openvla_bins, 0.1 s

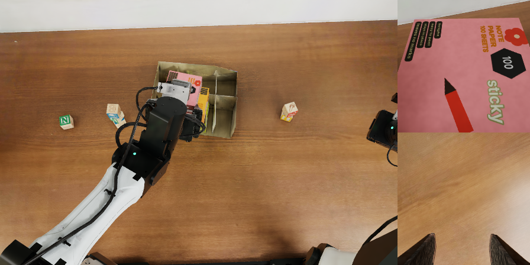R 430 5 772, 16 3 99, 89 43 -16, 44. L -45 -63 780, 18 -54 82, 97 21 -8, 78. Camera 899, 1 -37 -93

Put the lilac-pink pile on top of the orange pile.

128 128 128 128 128 128 112 132 131 140 125 126 129 95
